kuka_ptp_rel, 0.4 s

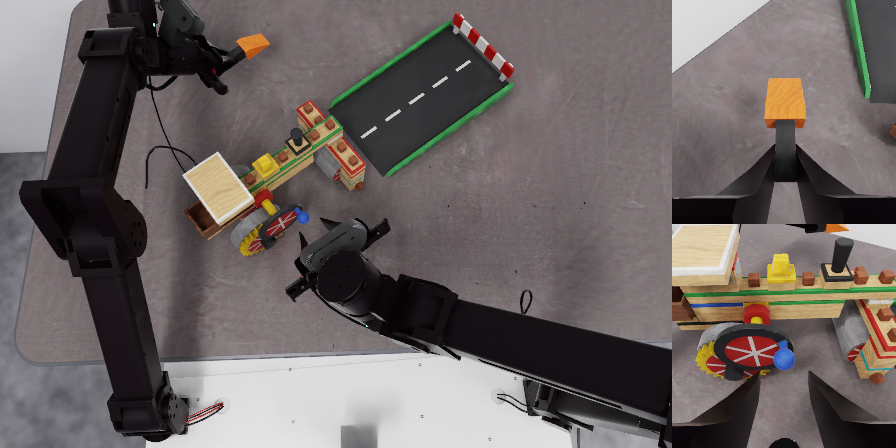R joints 64 91 53 4 27 17, 261 55 136, 72 46 -53, 54 -84 1, 36. L joints 0 141 131 -44 37 42, 598 198 113, 46 -61 -65, -81 -59 -1, 14. Camera 76 32 765, 30 -1 -95, -5 -100 0

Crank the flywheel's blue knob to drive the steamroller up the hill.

R: GRIP(35.6)
L: PTP_REL {A1 0.04, A2 0.04, A3 -0.16, A4 0.36, A5 0.47, A6 0.11}
L: GRIP(0.0)
